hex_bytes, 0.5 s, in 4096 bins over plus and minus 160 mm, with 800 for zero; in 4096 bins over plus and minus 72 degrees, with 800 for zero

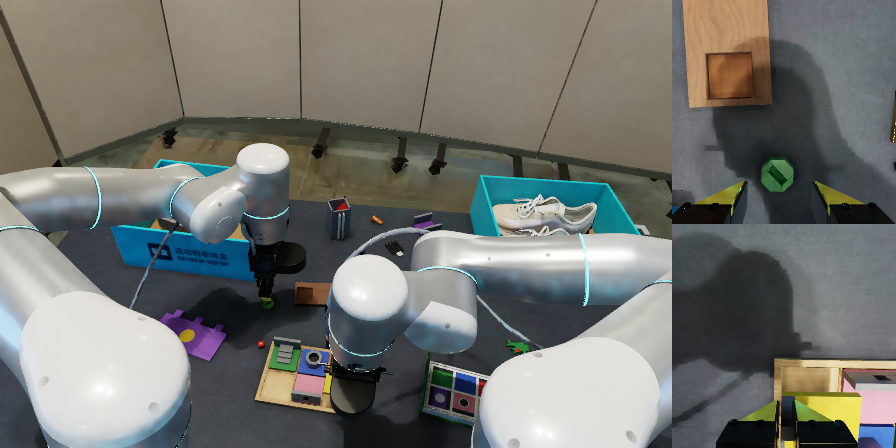R 60 818 457, 2 99 13, -99 0 14, 10. L -135 853 721, 1 100 -1, -7 -1 -100, 43. Camera 911, 2 66 75, 100 -4 0

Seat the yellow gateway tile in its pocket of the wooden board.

8077F7867800800800FFF800800800800800800812
